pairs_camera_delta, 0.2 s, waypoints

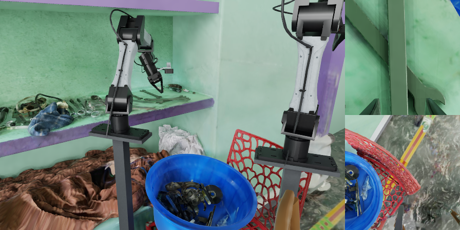R 481 -232 847, 14 71 69, 93 14 -34, 98. L -57 -125 1269, 44 88 20, 9 18 -98, 33. Camera 343, 0 -95 -32

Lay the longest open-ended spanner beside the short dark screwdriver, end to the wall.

R: position x=+0 y=+0 z=+0 | L: position x=-4 y=+25 z=+6 rotation rx=-1.1 ry=-0.6 rz=+0.3 grip=+1
